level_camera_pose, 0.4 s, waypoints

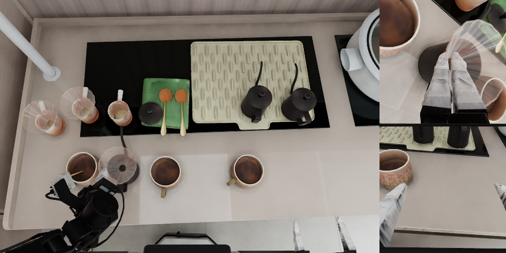R 321 717 -25, -7 17 98, 100 -4 7, 101. L -217 742 100, -4 62 79, 75 -50 44, 5. Camera 853, 1 95 30, 100 -1 0
R580679244493517598600496507101 L446685275496562579575450544005

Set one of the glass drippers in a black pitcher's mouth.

L446688275496562578575451544000
